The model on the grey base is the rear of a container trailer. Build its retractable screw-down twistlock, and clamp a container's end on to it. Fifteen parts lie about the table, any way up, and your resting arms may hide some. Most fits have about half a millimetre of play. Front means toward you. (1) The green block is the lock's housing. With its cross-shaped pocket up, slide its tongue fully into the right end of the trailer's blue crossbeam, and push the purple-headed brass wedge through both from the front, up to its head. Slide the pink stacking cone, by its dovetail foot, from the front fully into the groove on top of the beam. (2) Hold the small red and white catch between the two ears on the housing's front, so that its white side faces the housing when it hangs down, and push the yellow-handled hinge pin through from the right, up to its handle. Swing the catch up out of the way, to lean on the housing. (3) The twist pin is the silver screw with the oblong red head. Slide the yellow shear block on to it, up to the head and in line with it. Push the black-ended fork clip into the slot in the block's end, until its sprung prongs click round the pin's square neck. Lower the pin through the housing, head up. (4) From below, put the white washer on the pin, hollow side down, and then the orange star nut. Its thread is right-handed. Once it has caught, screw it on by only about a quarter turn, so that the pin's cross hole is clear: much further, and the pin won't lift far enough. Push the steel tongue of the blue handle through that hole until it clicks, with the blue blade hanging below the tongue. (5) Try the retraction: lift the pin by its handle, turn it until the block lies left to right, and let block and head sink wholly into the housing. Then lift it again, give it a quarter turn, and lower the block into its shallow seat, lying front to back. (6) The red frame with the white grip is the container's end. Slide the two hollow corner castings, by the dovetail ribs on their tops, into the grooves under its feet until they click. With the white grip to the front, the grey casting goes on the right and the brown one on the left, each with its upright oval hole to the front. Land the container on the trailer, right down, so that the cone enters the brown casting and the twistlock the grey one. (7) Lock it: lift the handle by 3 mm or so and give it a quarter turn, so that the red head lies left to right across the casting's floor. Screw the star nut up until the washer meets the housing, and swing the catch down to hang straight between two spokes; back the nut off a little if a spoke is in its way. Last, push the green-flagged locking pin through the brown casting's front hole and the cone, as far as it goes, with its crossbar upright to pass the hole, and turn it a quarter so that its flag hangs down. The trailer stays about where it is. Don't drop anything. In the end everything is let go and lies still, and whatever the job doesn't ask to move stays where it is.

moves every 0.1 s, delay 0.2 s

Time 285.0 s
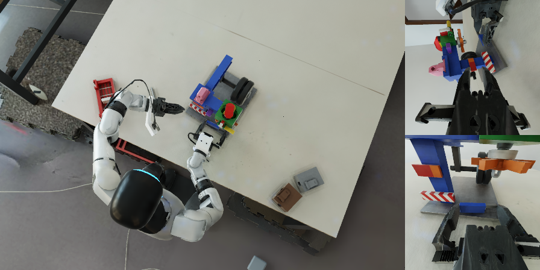C577 R513843336546513588588499453077e510821257 L482825345597523496477597490024e421793318

R470464488509483502490 L486455481469499471500
R466454497514478508490 L478452478472502469500
R461451501515476514490 L471451476474504468500
R460449501516476519490 L465452474479507468500
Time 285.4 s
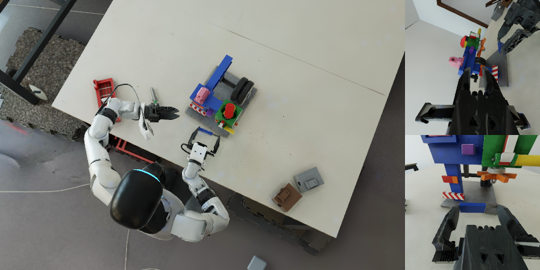C577 R504832330532506595595505468077e514820251 L477812339599490497507589455024e412797314

R461449500515476519490 L461452474484508468500
R462447497515475518490 L458453472491506469500
R477465497510484512490 L471468483497505479500
R477466495509484511490 L470469481501507479500e491537468
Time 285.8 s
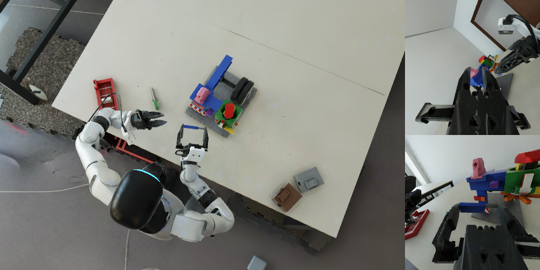C577 R491816331506493600596526496077e517818251 L466799331591459496530571436024e406800310

R473460492511481512490 L468471483503506479500e497542465
R466449489514477514490 L452463489502501472500e495537464
R467448485514476513490 L460470495504499480500
R467448483513475512490 L478482499504499489500
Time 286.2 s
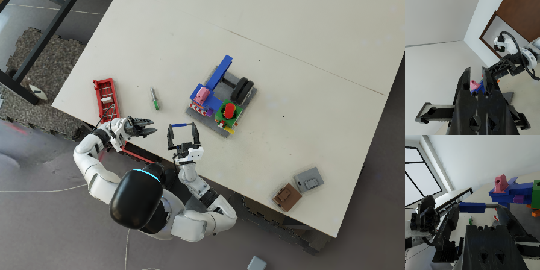C577 R479800329481477596588540527077e519816254 L457790322577437489540560431024e402808302

R468449480513475511490 L493494500502500497500
R469450478513475511490e498496515 L496498499e501508491
R474456478512478509490 L498499499e501510489
R478462480510480507490 L497498500
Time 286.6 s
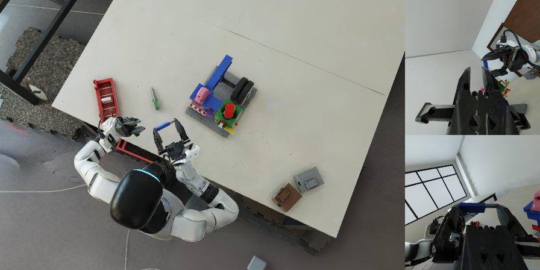C577 R468784323460460583572543555077e520814258 L452786322571431487546559434024e401811298

R488477488506488503490 L498499500
R496490495502495502490
hold
hold
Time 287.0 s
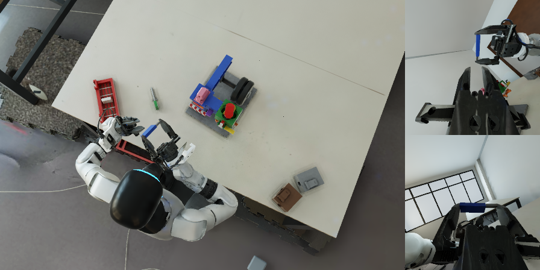C577 R460772317447449568555541573077e520812263 L451785322570430487546559434024e402813296

R502499501
R502499501
hold
hold
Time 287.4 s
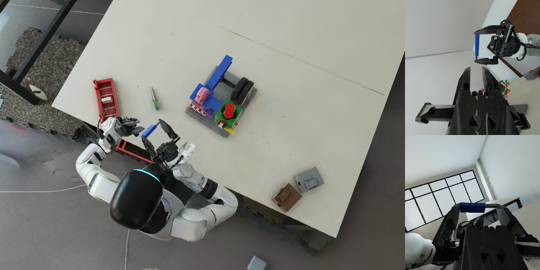C577 R460772317447448568554541573077e520812263 L451785322571430487546559434024e402814296

hold
hold
L505495500498502501500
L511490500497504502500
L516487496501502503500
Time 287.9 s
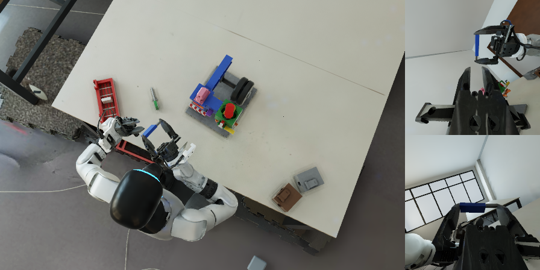C577 R461772317448448568555541573077e520812263 L451785322570430488547558433024e402814296

L516485495505499502500e506506498
L511490495505498501500e506506497
L506496498503499501500
L502500499
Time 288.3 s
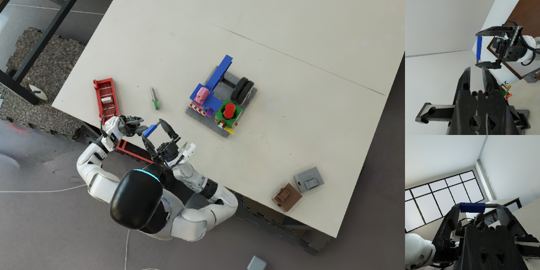C577 R461772317448448568555541573077e520812263 L456780321570430487546558433024e403814296

hold
hold
hold
L507496498500498501500
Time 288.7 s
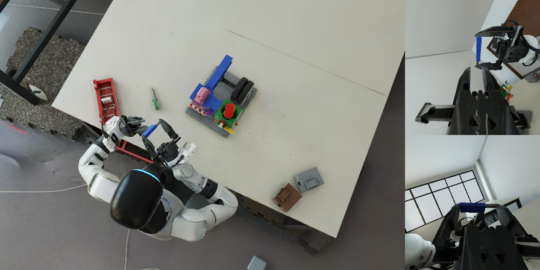C577 R461772317448448568555541573077e520812263 L456780321571430487545559433024e403815295

L512492496500497501500
L515489494499496501500
L515489494499496502500
L516487495
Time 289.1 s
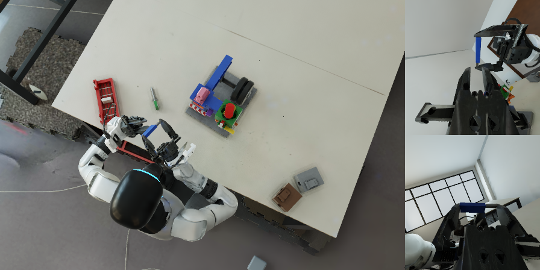C577 R461772317448448568555541573077e520812263 L459778320571431488546559434024e403815295

L517485496
L513488498
L509491498
L504495499
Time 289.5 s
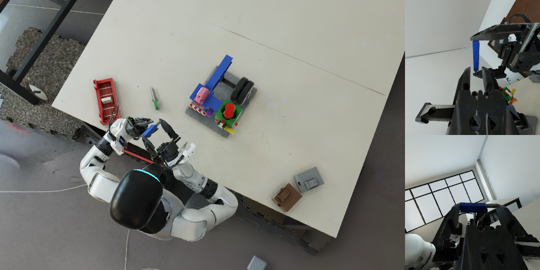C577 R461772317448448568555541573077e520812263 L465774319573433491547560435024e404816294

L501497499
L500498500
L500498500
hold
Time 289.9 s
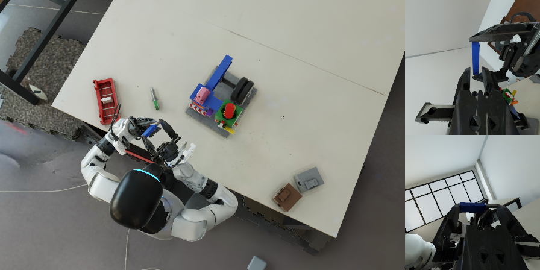C577 R461772317448448568555541573077e520812263 L466773318574433491547560435024e405816295

hold
hold
L500499500500500499475
L499499500500500499475
L500500500500500500489
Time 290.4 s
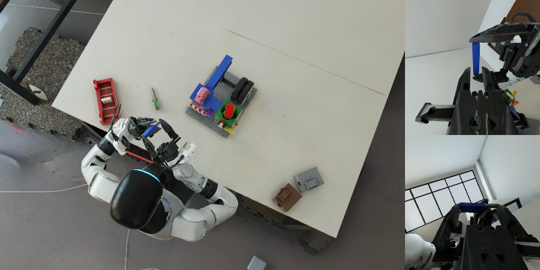C577 R461772317448448568555541573077e520812263 L466773318573432491547560435011e405817295

L500500499500501500491
L500500499500501500491
L500500499500500500491
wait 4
R500501499500500500514
R501501499500500500507
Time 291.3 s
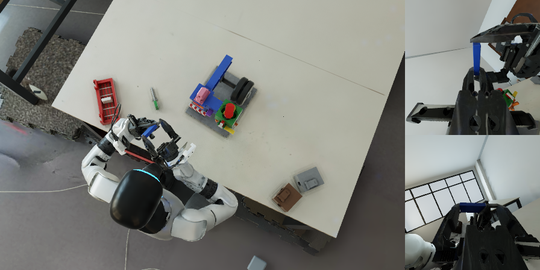C577 R461772317448448568555541573077e520812263 L466772319573432491547559435009e405817295

R500501499500500500506
hold
R505504493
R509509487
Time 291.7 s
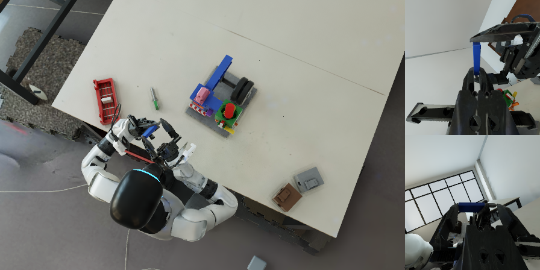C577 R461772317448448568554541573083e520812262 L466772318573432491547560435009e405817295

R512511483
R512511482
R506505487
R502500493
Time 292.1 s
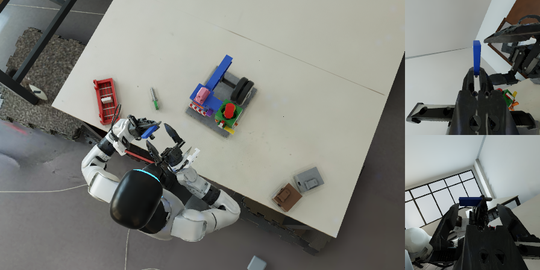C577 R464776314448449569554543572083e522813256 L466773318573432491547560435010e405817295

R499498497
R499499498
hold
hold
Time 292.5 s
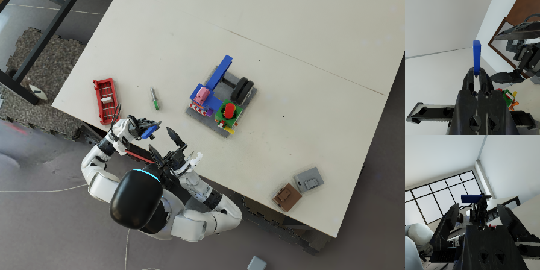C577 R466777312448448568554542573083e523813253 L466773318573432491547560435010e405817295

hold
hold
hold
hold
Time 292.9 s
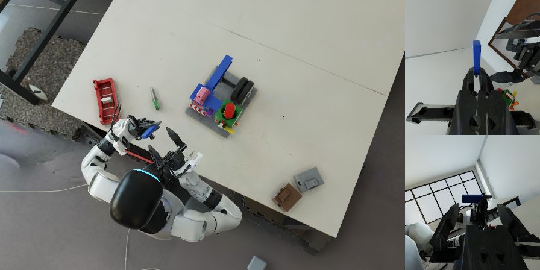C577 R465776311448448568554542573083e523813253 L466773318573432491547560435010e405817294

R501505501504502493460 L499508508500495508491
R503509503508505486460 L498517514500490515491
R505516505513507477460 L500531521501486527491
R506518506517509472475 L503539523503484534491
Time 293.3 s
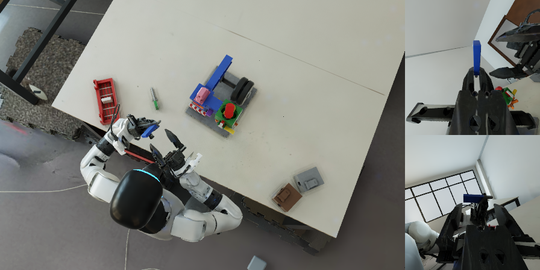C577 R465777311446449567557537574060e524812252 L465774320576436494547561436010e403815294

R506520506518508468488 L504547523504484539491
R506520506518507467500 L503551522504485540491
R507520507518506467500 L500555521505486541491
R507520507518505467500 L497557521506486541491
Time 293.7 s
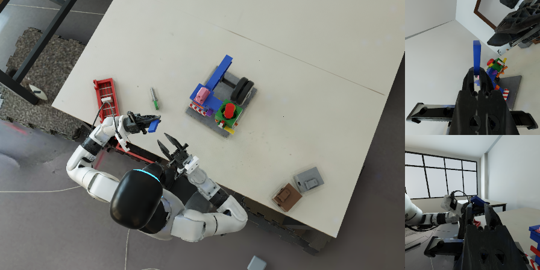C577 R467784313436457563570501572026e528808251 L466789328596472509528578444010e394809292

R508521507517504466500 L493553518506487536491
R509521507517503466500 L491548516506488532491
R510522508516502466500 L494530510504493520491
R511522508515501465500 L497514505502497510491
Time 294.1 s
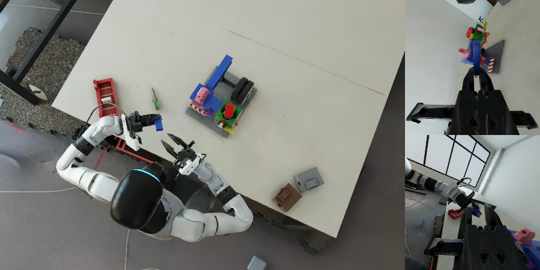C577 R469792314423474559564458565026e531803251 L464808334596517524497587451010e390803292

R513522508514500465500 L498504502501499503491
R514522508514499465500
R514520508512498469500
R513517508510498472500
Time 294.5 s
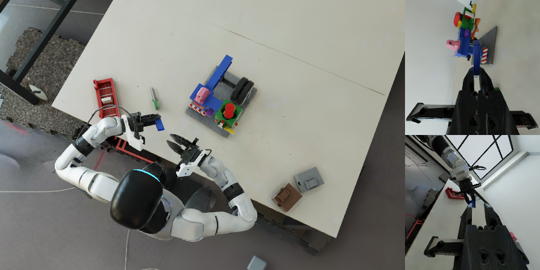C577 R472802316416502554532422553026e534797253 L463814336592528528489587452010e389802292

R510510506506500484500
R506503505503501493500
R504499504
R504497504
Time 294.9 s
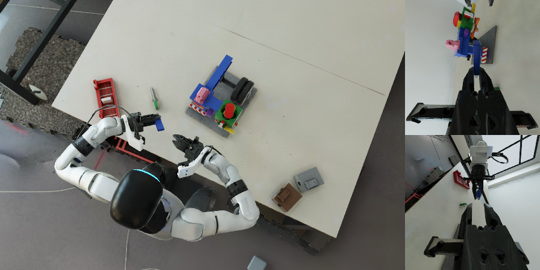C577 R475807316417518552511412547026e535794254 L463814336592528528488587453010e389801292

R504497504
R504497504
R503496504
R502496503
